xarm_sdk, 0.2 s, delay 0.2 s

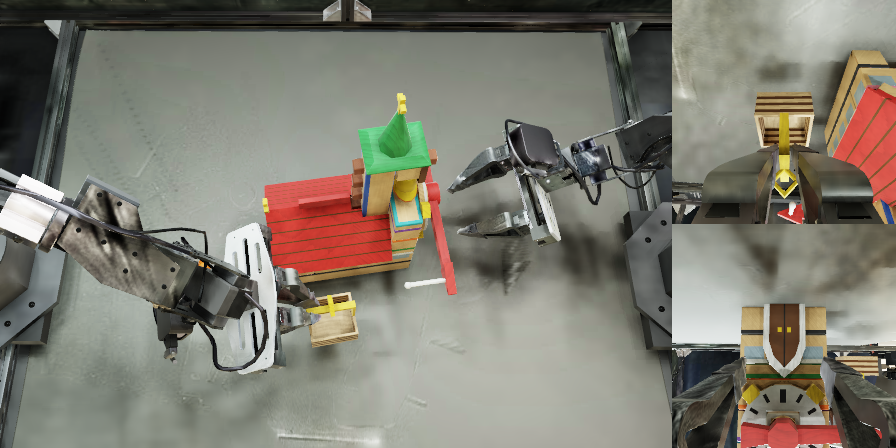R 75 -147 69, -12 86 -50, -99 -14 0, 54. L -76 42 119, 8 -49 -87, 98 18 -1, 8. Camera -267 12 839, 38 0 -92, 1 -100 0
right.set_servo_cartesian([74.7, -147.3, 69.0, -179.6, 60.2, -81.4])
right.set_gripper_position(839)
left.set_servo_cartesian([-76.1, 41.9, 119.5, -179.5, 29.6, 100.5])
left.set_gripper_position(120)

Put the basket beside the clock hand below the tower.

right.set_servo_cartesian([74.6, -147.2, 68.9, -179.6, 60.2, -81.3])
right.set_gripper_position(849)
left.set_servo_cartesian([-64.5, 3.0, 117.7, -180.6, 30.8, 98.3])
left.set_gripper_position(0)
